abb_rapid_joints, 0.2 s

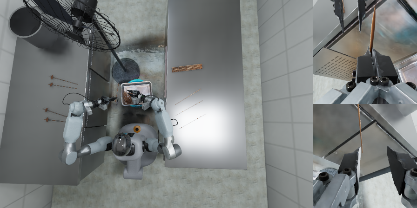R joints -60 -60 48 98 100 24 -44, 463 -8 955, 38 85 -36, 69 0 72, 29. L joints 49 59 -38 -97 -104 -26 60, 408 82 976, 36 -83 -42, -69 7 -72, 2. Camera 238 -254 2109, 11 1 -99, 3 -100 0
T_ROB_R: MoveAbsJ [-60.4,-60.3,48.5,98.2,99.9,23.9,-44.2], vmax, fine, tool0;
T_ROB_R: g_MoveTo 29.0;
T_ROB_L: MoveAbsJ [48.6,58.5,-38.2,-97.4,-103.9,-26.3,59.9], vmax, fine, tool0;
T_ROB_L: g_MoveTo 1.5;

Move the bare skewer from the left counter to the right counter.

T_ROB_R: g_MoveTo 29.7;
T_ROB_L: MoveAbsJ [52.9,56.1,-41.5,-98.2,-104.7,-27.0,55.6], vmax, fine, tool0;
T_ROB_L: g_MoveTo 0.0;
